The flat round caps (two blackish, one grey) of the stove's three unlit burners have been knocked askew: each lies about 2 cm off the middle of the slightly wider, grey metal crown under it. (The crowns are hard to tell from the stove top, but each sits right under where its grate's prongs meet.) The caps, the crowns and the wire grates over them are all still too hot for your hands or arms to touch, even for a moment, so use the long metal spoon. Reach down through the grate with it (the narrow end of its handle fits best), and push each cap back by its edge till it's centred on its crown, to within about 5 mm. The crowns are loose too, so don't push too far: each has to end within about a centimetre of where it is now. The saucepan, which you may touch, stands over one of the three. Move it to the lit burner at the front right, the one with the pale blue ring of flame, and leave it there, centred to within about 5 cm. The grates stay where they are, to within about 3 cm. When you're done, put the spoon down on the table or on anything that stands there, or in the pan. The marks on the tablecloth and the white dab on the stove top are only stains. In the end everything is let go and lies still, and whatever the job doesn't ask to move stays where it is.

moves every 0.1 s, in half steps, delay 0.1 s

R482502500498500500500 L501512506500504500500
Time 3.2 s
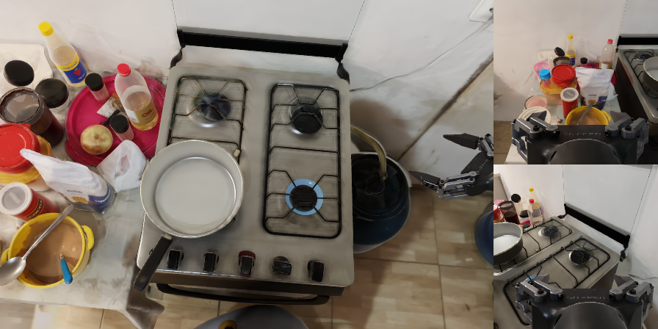C569 R585666319444560558574503568103e631628186 L374664248508558581600500490102e420632115

R465506502496502501500 L501524515500506500500
R417510503492502500488e519470525 L499550529498514501486e452462513
R386514504488502499488e530464546 L499572541496520501486e428454526
R362522494484498498482 L498588543494522499478
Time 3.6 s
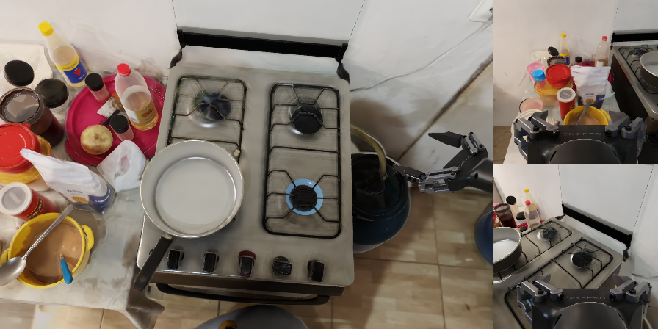C569 R575668321447562558577506564096e633625190 L375670253514558580598501482094e413629117

R357522495484500500488 L494592544496522501485
R356524493482498500483e544434626 L493592546496522501480
R358524491482498498488e536458652 L493592548494522501486
R359522495484500498483 L491592547494522501480
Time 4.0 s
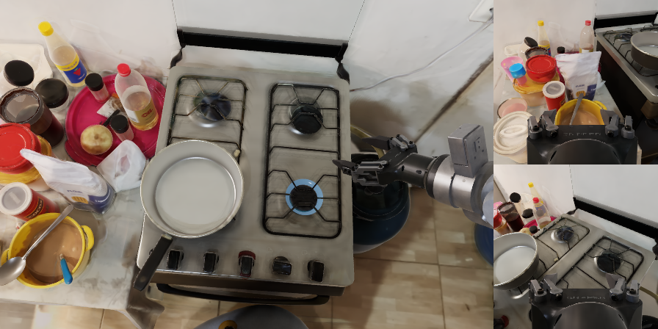C569 R548672322449568552579515559076e641616212 L376689264528561574593501464070e395625129

R357520495486500499489 L491592547496522501486
R359520495486498499484 L489592545496522501480
R359518495485498501488 L489592545493522503486
R384528503490500500487 L489590538495518503483
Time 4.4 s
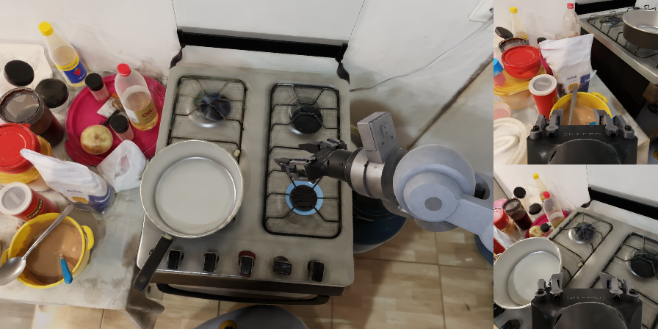C569 R520676322450574545581521555057e640614249 L377707274541563566585500447047e378620148

R409540509492500500492 L492586533495514503489
R444556509492500498495 L494580517493506503494
R472566514e463492559 L497568512
R489554512e478488534 L500550502
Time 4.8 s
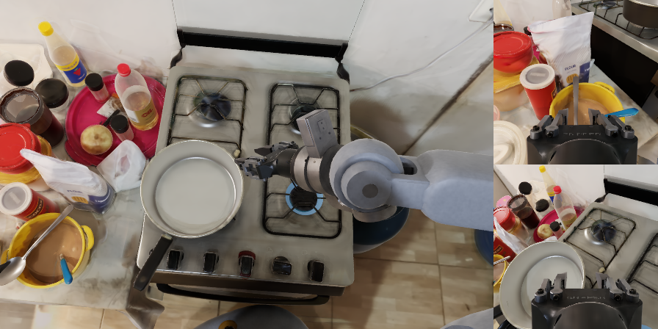C569 R504684324450576541581524554047e630613275 L377722282546564562580500440033e367612172

R496534509 L500532500
R498514508 L496516499
R499508504 L498506500
R501504502
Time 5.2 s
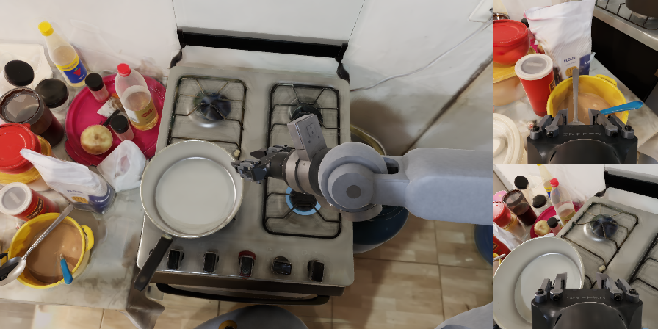C569 R502690325450577541581524554047e627612280 L377728282545565561580500440033e366611180

R501504502
R501502502
R501502502
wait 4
R495516505 L503512505502502499500
R490532508 L505522512
R483550512 L508540518
R476560515 L512550526500502500500
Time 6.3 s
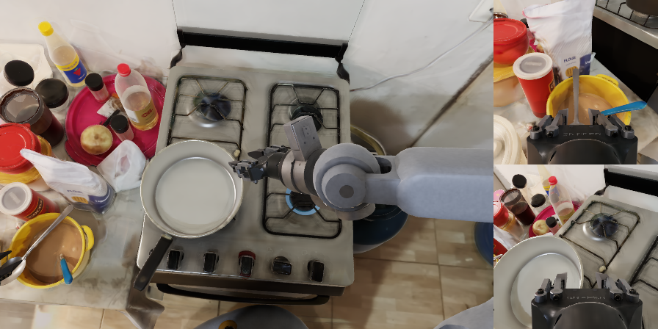C569 R501694327450576541581524553047e625613283 L378731284546564562580500440033e365611186

R476560515500500500491e457492550 L514550520500504500494
R479556511500500500491e456486545 L507542516500502500494
R487536511500500498491 L503526513500500500493
R492522508 L502514509e502500533
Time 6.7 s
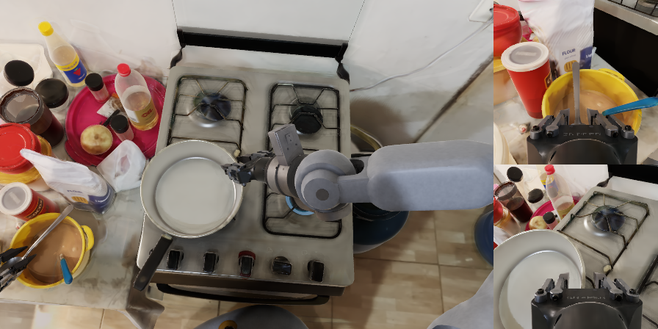C569 R496706329450576541581524553039e617613291 L381740288548563561579499439028e365614199

R497510505500500500463 L499504506502500500473e503496523
R500504502500500500465e495490505 L498502500500500502474
R500498502500500500477e495488505 L496500499500500500486
R498496501502500500495 L500500498500500500493
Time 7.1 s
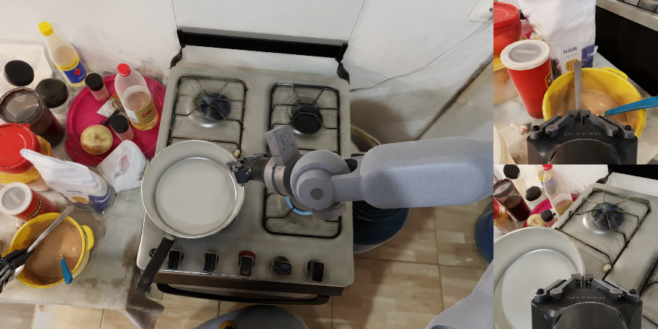C569 R496708330451577541581524553006e615612293 L381741289547563561579500439008e365614202

R498496501502500500495 L500500500500500500493
R498496501502500500495 L500500500500500500493
R498496500
hold
R498494500 L500494500
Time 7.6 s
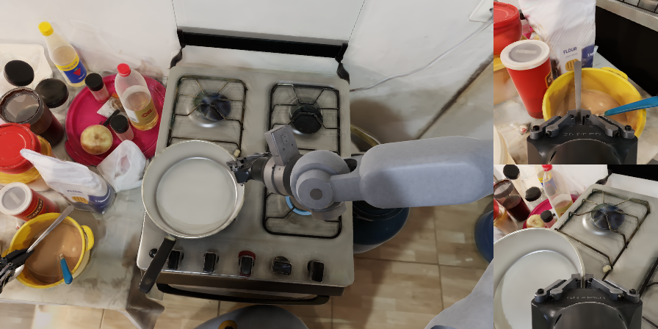C569 R496708330451577541582524553006e615612294 L381741289547563561579500439008e365614202

R498490500 L500486500
R498480500 L502468499
R497470497e503476495 L505454497
R494464501e505476495 L510444494
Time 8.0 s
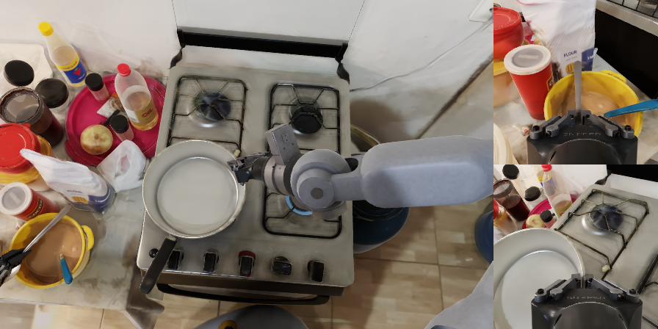C569 R496706330452577541582523552006e615611293 L380737289547564561579500439008e365612198

R494464499 L514440493
R497474497 L514456495
R496478501 L511470498
R496488499 L507486497
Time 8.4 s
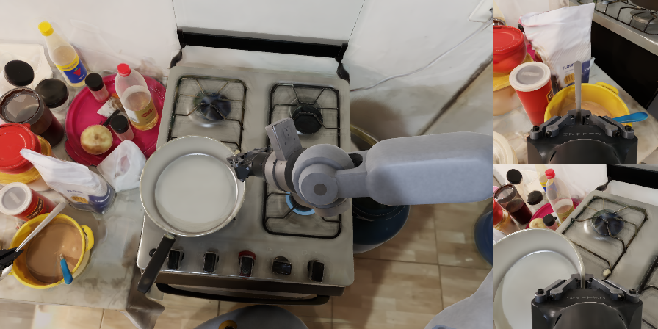C569 R496701330451577542582523553006e616608292 L382727287547564561579500439008e365609187

R496492499 L504496501
R496494499
R496494499
R496494499
R498494500
R498496501
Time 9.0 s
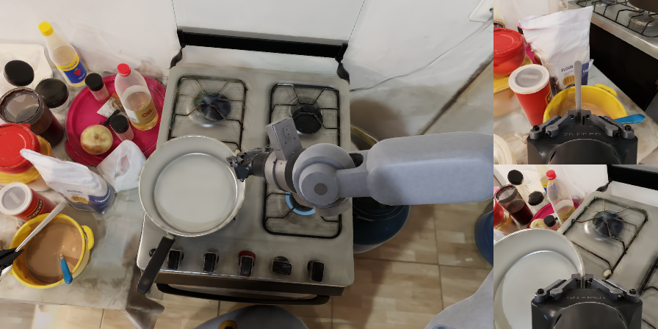C569 R496701330451577542582523553006e616608292 L382726287547563561579500439008e365609185

hold
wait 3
R512500501 L504486499500504502493
R523500499 L506472499499506504493
R556504499 L516440502496512507493
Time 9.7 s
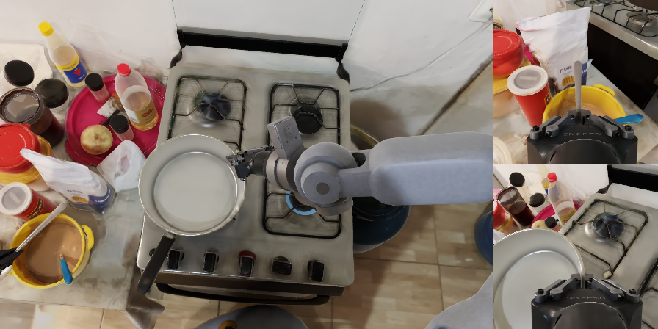C569 R496700330450576542581524553006e618608290 L383725287547564560578500438008e366609182

R577504498 L526414504494516509493
R603506500 L535386517497520512493
R612504498 L540380514495524513493
R618506497 L547382526495526513493
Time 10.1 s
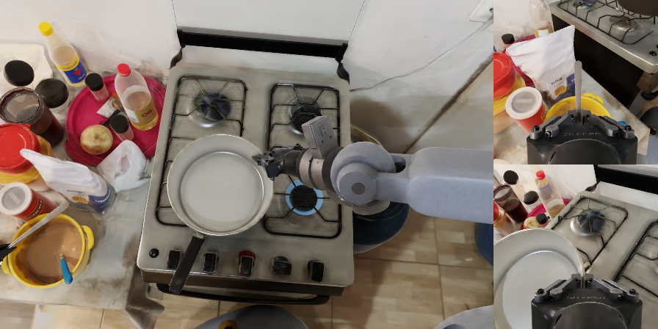C569 R513700330450576542581523554006e630610274 L388708286549572550570502428008e368611172

R617506499 L549392534494526515493
R619506501 L558410551492530519493
R624508507 L562422566491534522493
R623506511 L571436583488538524493
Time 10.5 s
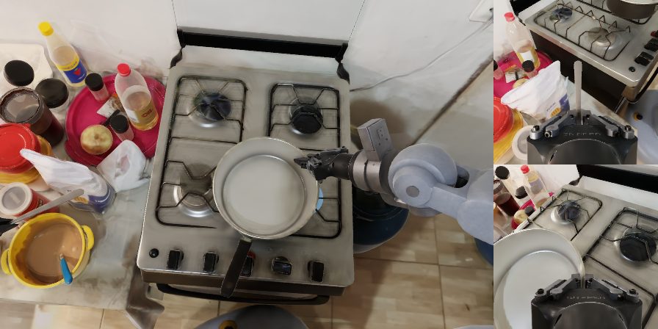C569 R535700329450576541580524555006e641615247 L399688295549580535553505415008e367603183

R621506508 L572446595486538523493
R591516505 L574456598490538524493e546424669
R565526503e501480478 L569460599496536526493e559446652
R533532500e501472506 L567468592502538525493
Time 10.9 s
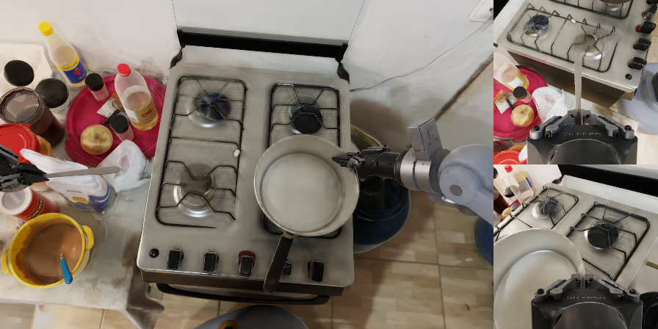C569 R554701330450576542581524554006e643619230 L416677313541590514525504403008e374583216

R519538498 L565472589507538524493
R507530497 L561478580509538523493
R507524496 L562478576513540524493
R509516498 L561480572517540523493
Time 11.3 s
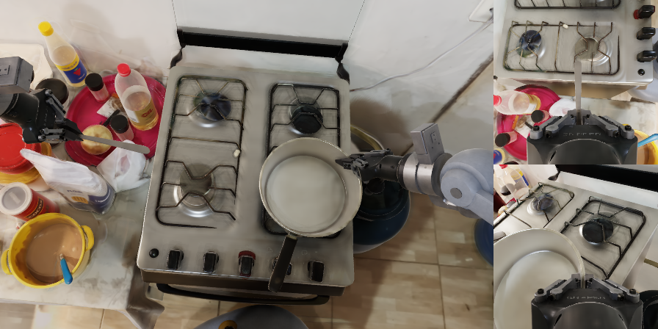C569 R556706330450576542581524554006e643615231 L430673330527596509494511401008e388575239

R509512498 L564482569520540521493
R507508497496500499521 L563486562522540522493
R507508497496500499521 L567488557522542520493
R508508500499502498529 L570486552522542520493
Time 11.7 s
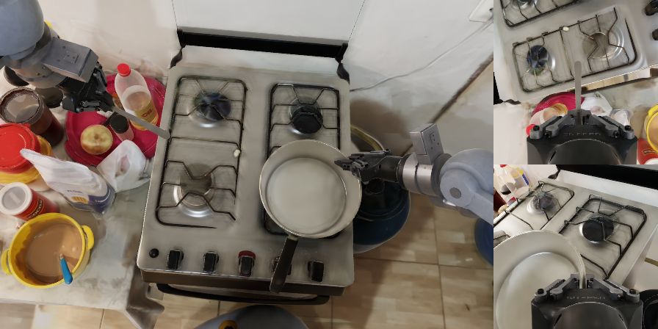C569 R556706330450576541581524554016e643615232 L444670344515597517462521410008e400571250

R511510498499502498518 L570486550522542520493
R505508495498500500510 L573488546522544520493
R505506497 L574490542522542520493e537502527
R509494498 L578490537522542520493e531506524
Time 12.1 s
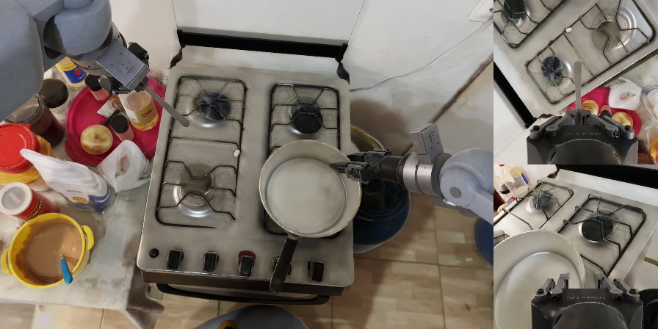C569 R557707330450576541581524554039e643615231 L458668354508595529433527431008e411568256

R511482498 L582494534522542520493
R515450499 L579500529522542520493
R517426498 L575502524522544520493
R523412497506498501500 L568508518522542522493e518520521
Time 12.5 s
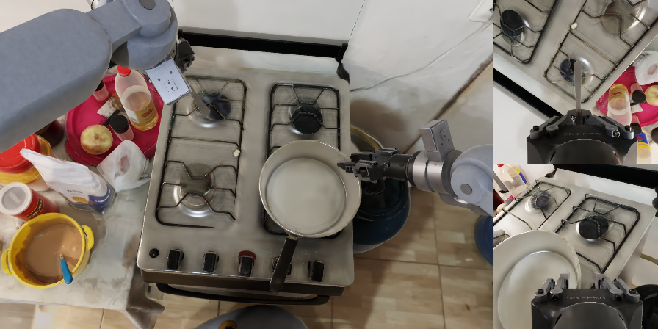C569 R560702329451577540581524553039e643616226 L475667361506590543411524461008e418569261

R528410494508496500500 L568514516520542521493e511530523
R540416489513492497500e492472437 L574524507518542519493
R551426477515488495500 L570524508522542520493
R560432471522486495500 L561528502521540517493e506530518
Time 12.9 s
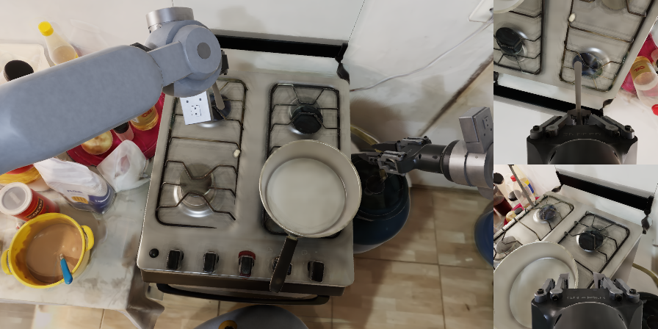C569 R568685327449575543579520558039e642614214 L489670365508583555401513494008e423572265

R565432470526482494500 L551528500517536516493e495540519
R563438468524482493500 L537520499510524511493
R568442475522486493500 L525510500507514506493
R553458484515492495500 L510502502505506503493e484528507
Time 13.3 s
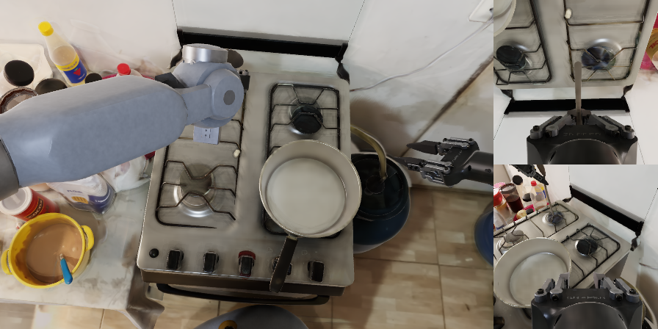C569 R580672321446569548570506571039e638611198 L498675365512578561402502517008e424577268

R535474490511496496500e487524470 Le476536507
R515488495504498499500e493526486
R504492501 L500494502
L495496503
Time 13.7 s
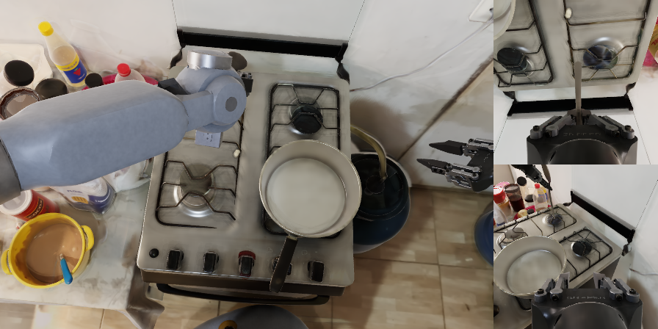C569 R586667319446567551568500573039e635613192 L499676365513577562402501519008e422581269

L495496503
L497496503
hold
hold
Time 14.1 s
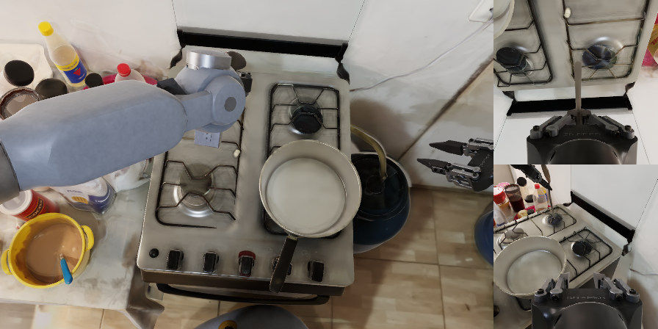C569 R586667319446567551568500573039e635613192 L499676365513577562402501519008e421582269

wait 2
L496508499
L493518496
L493538494e482540508
L497550495e481554512
L501552494
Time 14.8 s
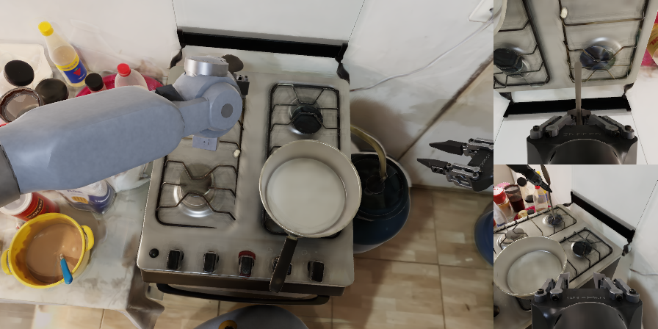C569 R586667319446567551568500573039e635613192 L498680366512577563402500519008e420586270

L502542499
L500530500
L503522497e489536504
L500510502e483538502
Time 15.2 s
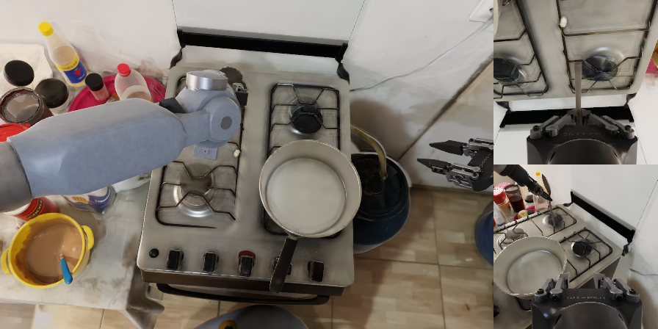C569 R586667319446567551568500573039e635613192 L498687365512577563402500519008e419592271

L495506503
L488500509
L485500511
L485502513e484522496
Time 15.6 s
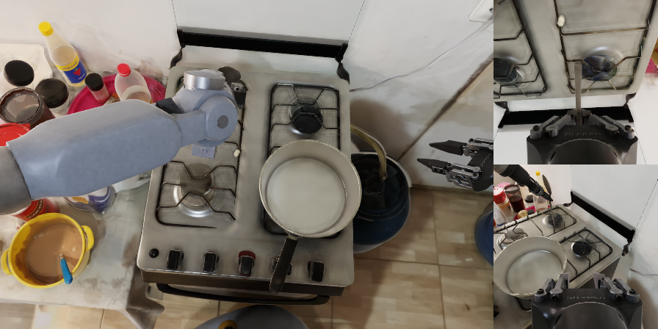C569 R586667319446567551568500573039e635613192 L496688366513577563402501519008e417596271

L483504512e484526496
L486504509
L489500510
L494502507
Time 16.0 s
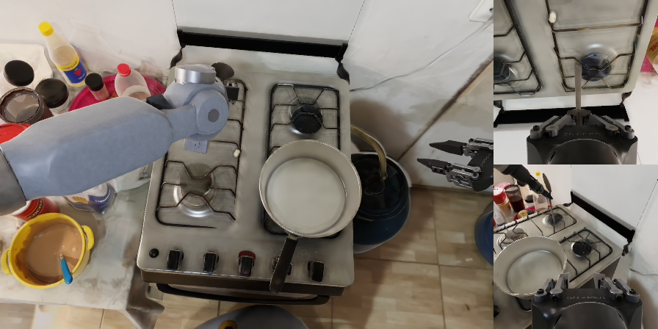C569 R586667319446567551568500573039e635613192 L493688369512577563402500519008e414599271

L495502505
L498502501e492514498
L498504500e494514499
L503504497
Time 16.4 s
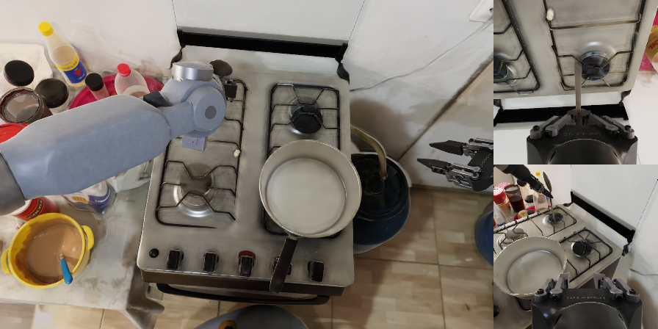C569 R586667319446567551568500573039e635613192 L492688370513577563402501519008e414600271

L508502494
L508502494
L508502494
L505502497
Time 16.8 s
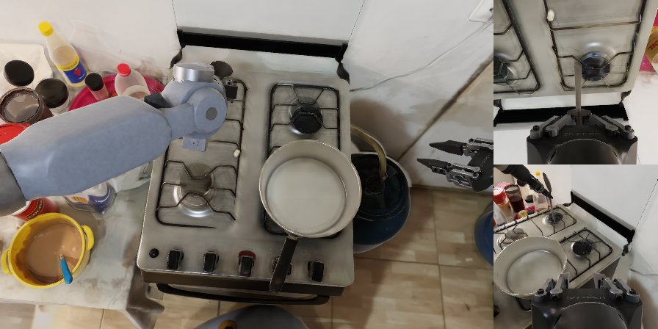C569 R586667319446567551568500573039e635613192 L493688369512577563402500519008e414601271

L503502497
L503502497
L503502497
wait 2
L502490499
L500480500
L500454500
L498436500
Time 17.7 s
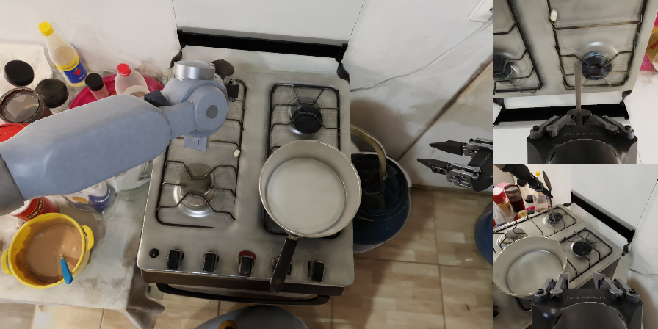C569 R586667319446567551568500573039e635613192 L493685368513577562402501519008e413599270

L532442487502514499493
L561462469505526497493e487498493
L594486450507540496493e490512498
L615498441508548494493
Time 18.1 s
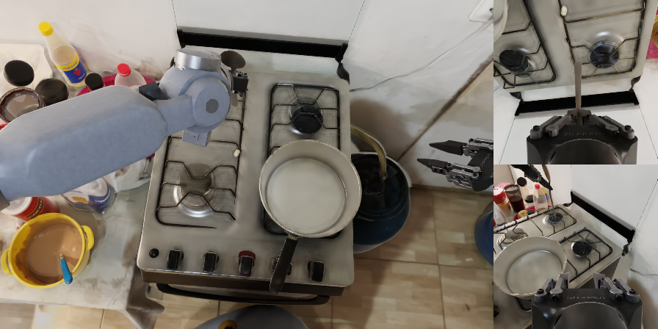C569 R586667319446567551568500573039e635613192 L502675365522575563405501532008e412596269

L618506435507548496493
L615506439509548496493
L611508440509546496493
L603508446507544497493
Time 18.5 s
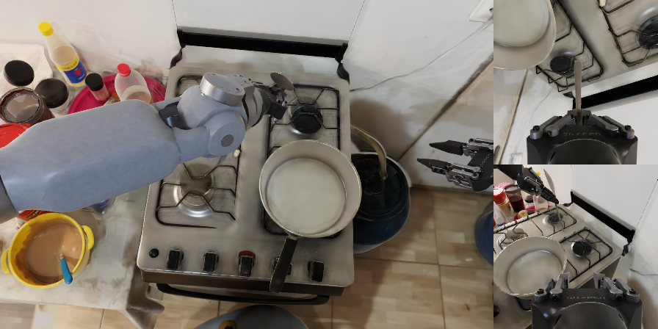C569 R586667319446567551568500573039e635613192 L527675353546569556422502563008e413598270

L575506460505532497493
L543504482504518499493e510516509
L516504493502508500493
L507502497
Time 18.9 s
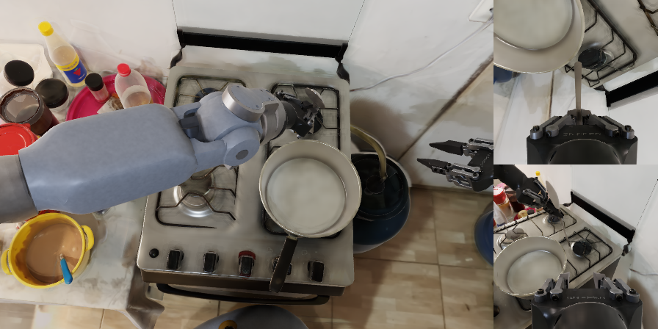C569 R586667319446567551568500573039e635613192 L540675346558566547436500577008e417600272

hold
hold
hold
hold
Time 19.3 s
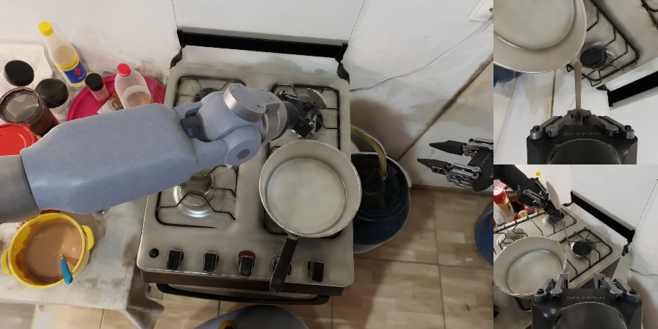C569 R586667319446567551568500573039e635613192 L541675346558566547437500578008e417600273

L503510503
L507520506
L509536506
L508546510
L506548508
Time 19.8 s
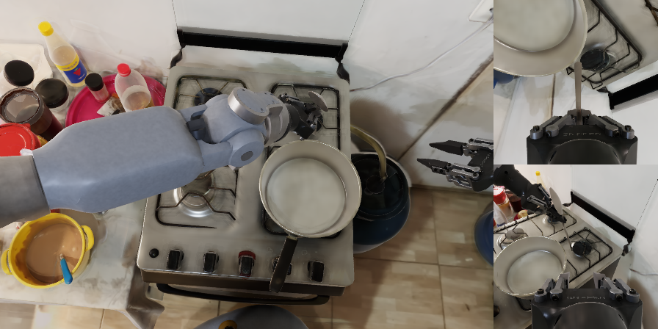C569 R586667319446567551568500573039e635613192 L542680347558566547437500578008e419603274

L504542507
L503530505
L501520502
L499508506
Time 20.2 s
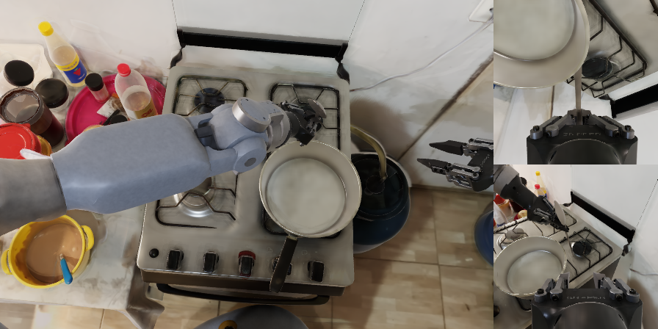C569 R586667319446567551568500573039e635613192 L544688348558567547437500578008e421607275

L498502508
L498500516
L497500520
L495502521
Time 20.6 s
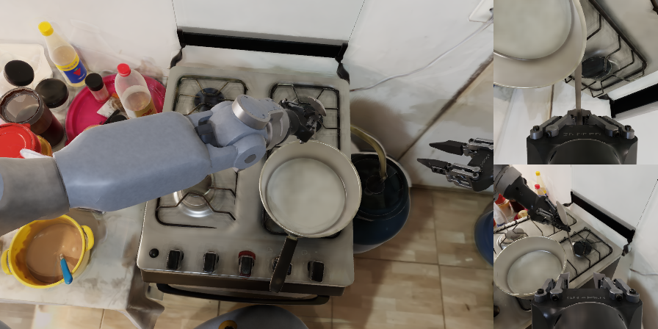C569 R586667319446567551568500573039e635613192 L544688350558566547437500578008e422608275

L495502521
L495502521
L494502523
L495504519
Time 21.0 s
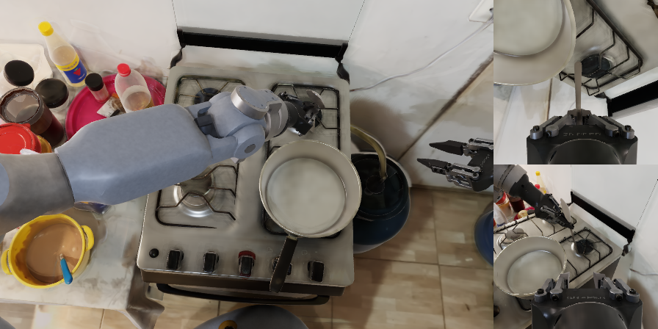C569 R586667319446567551568500573039e635613192 L543688354558566547437500578008e424608276

L496504518
L495502511
L496502509
L497502503
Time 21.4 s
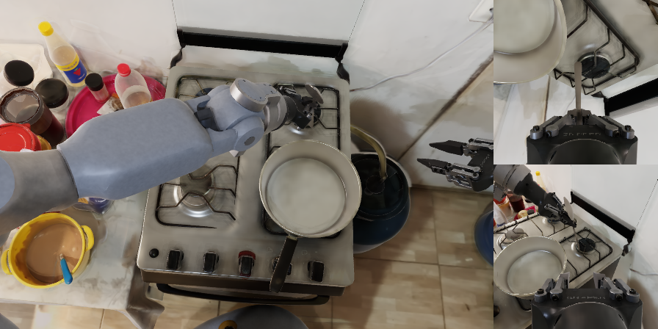C569 R586667319446567551568500573039e635613192 L543688357558566547437500578008e425608276

hold
L499502496
L498502491
L497502493
hold
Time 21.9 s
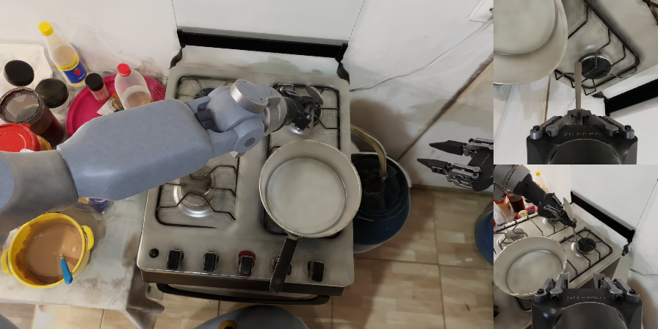C569 R586667319446567551568500573039e635613192 L543689356558566547437500578008e424608276

hold
hold
hold
hold
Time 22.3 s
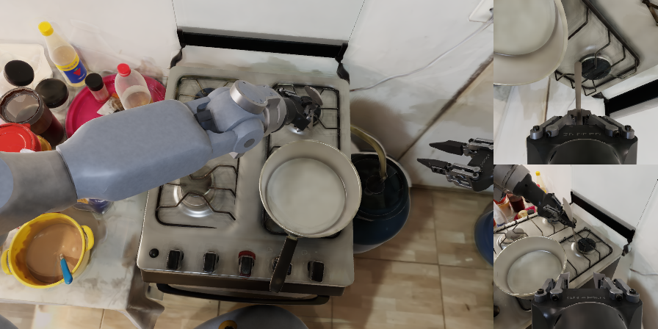C569 R586667319446567551568500573039e635613192 L543689356558567547437500578008e424607276

hold
L500488500
L499476498
L495452495
L492434492
L461442484498486500493
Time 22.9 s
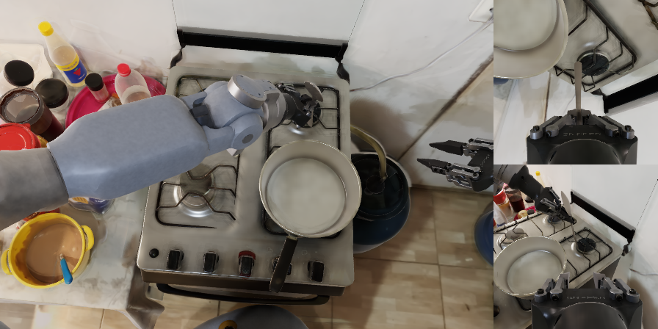C569 R586667319446567551568500573039e635613192 L541682355558567547437500577008e422604275

L432464474496472501493
L409488458493462504493
L398494451491456504493
L390498451491454502493
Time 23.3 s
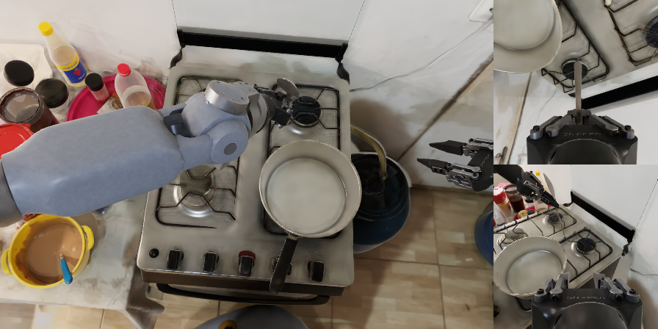C569 R586667319446567551568500573039e635613192 L524676351543570557419502559008e412600270

L390496453493452503493
L389496455493452504493
L391496458491454504493
L389496466493454503493
